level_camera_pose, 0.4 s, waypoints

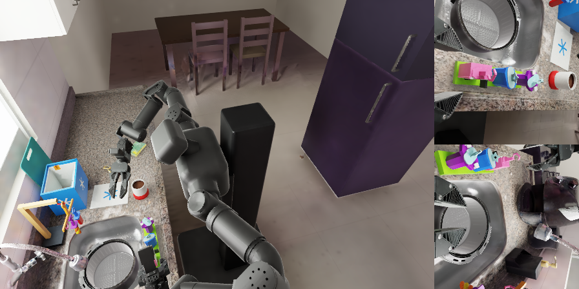R -468 1000 710, 0 42 -91, -100 -1 -1, 30. L -246 1020 404, -29 72 63, 91 0 42, 59. Camera 1164, 0 69 73, 100 0 0
R383750427500542409400499499030 L438755351471572563591500542059

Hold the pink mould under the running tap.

L433755353498577563600504498059
